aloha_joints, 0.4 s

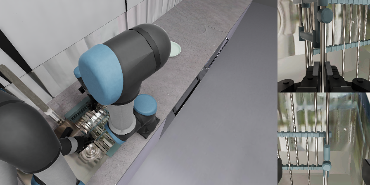R joints -190 -95 148 -131 -92 -9, 264 -222 262, -21 0 -98, -2 -100 1, 85. L joints -259 -55 158 -222 -96 -79, 177 -38 215, -1 -50 -87, -2 -87 50, 5. Camera -196 -4 1077, 35 -44 -83, -79 -62 0
[-4.515, -0.961, 2.751, -3.875, -1.678, -1.385, 0.05, -3.319, -1.666, 2.586, -2.287, -1.607, -0.154, 1.00]

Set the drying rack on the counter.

[-4.507, -0.957, 2.760, -3.888, -1.682, -1.378, 0.00, -3.319, -1.666, 2.586, -2.287, -1.607, -0.154, 1.00]
